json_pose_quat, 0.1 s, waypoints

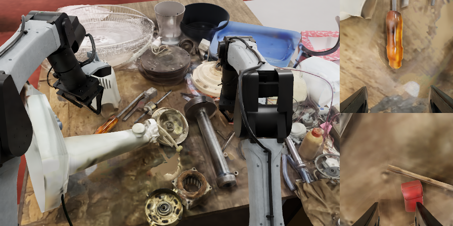R 484 -270 20, -4 -13 -99, -96 28 0, 35. L 432 140 130, 1 -16 -99, -55 -82 13, 60. Camera -99 -53 681, 67 -3 -74, -4 -100 0
{"right": {"position": [0.484, -0.270, 0.020], "rotation": [0.054, 0.599, -0.798, 0.042], "gripper": 0.035}, "left": {"position": [0.432, 0.140, 0.130], "rotation": [0.075, 0.954, -0.288, 0.028], "gripper": 0.060}}

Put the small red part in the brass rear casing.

{"right": {"position": [0.477, -0.274, 0.035], "rotation": [0.061, 0.590, -0.803, 0.047], "gripper": 0.036}, "left": {"position": [0.433, 0.140, 0.130], "rotation": [0.075, 0.954, -0.290, 0.030]}}
